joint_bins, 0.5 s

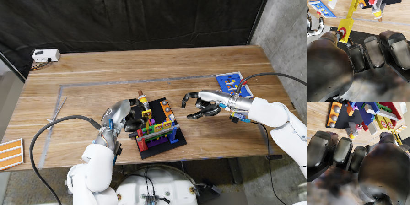R joints -78 -51 16 -128 2 7 37, 405 -127 235, -16 73 -66, -98 -21 0, 36, tips -20 -143 240, -18 -187 241, 3 -143 142, 23 -147 143, 40 -148 124. L joints 88 9 27 -166 74 35 -43, 379 28 298, 27 -69 -67, 92 38 -2, 6, tips -38 158 227, -39 172 227, -19 151 138, 1 153 133, 18 163 120. Camera 34 36 875, 55 -5 -83, -10 -100 0

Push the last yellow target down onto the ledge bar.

128 128 128 128 128 128 128 102 128 128 128 128 128 128 128 128 128 128 128 128 128 128 128 138 125 128 129 127 119 136 0 128 128 128 128 128 128 128 128 128 128 128 128 128 128 128
